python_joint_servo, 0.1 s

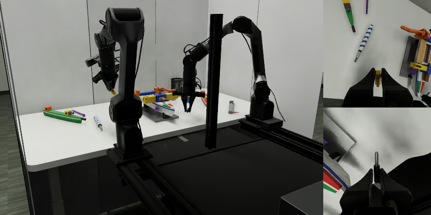R joints 50 104 -56 -1 47 93, 200 -75 67, 1 2 -100, -67 -74 -2, 10. L joints -2 74 -50 -11 45 -17, 298 252 190, 39 -18 -90, 26 -92 29, 9. Camera -816 626 453, 84 -46 -29, -49 -87 -1
right.servo_j([0.869, 1.812, -0.980, -0.022, 0.818, 1.617])
right.gripper.move(0.010)
left.servo_j([-0.043, 1.285, -0.869, -0.196, 0.790, -0.290])
left.gripper.move(0.009)

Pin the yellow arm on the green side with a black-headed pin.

right.servo_j([0.862, 1.726, -1.201, 0.064, 1.052, 1.440])
right.gripper.move(0.000)
left.servo_j([-0.023, 1.436, -0.967, -0.342, 0.897, -0.553])
left.gripper.move(0.000)
